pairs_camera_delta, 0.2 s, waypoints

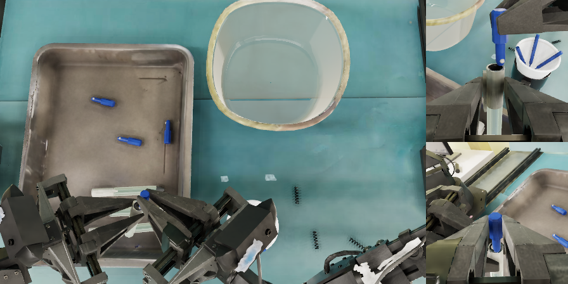R -82 72 581, -75 -57 32, 65 -56 52, 10. L -109 94 627, 85 -30 43, 46 82 -33, 17. Camera 812, 0 -26 -97

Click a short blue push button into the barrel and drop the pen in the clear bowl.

R: position x=-3 y=-2 z=+1 rotation rx=-0.2 ry=-0.3 rz=+0.4 grip=-10 | L: grip=-17
